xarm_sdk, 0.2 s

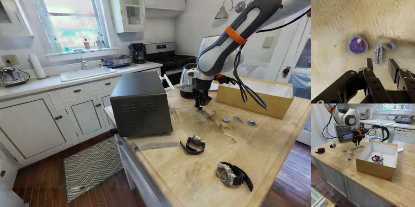R 634 -83 31, 7 0 -100, -92 39 -7, 30. Camera 302 467 382, 71 -53 -47, -63 -78 -6
arm.set_servo_cartesian([633.9, -82.7, 31.1, -176.2, 1.7, -112.8])
arm.set_gripper_position(292)

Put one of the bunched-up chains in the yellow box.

arm.set_servo_cartesian([633.5, -84.1, 21.4, -178.7, 0.4, -111.3])
arm.set_gripper_position(286)
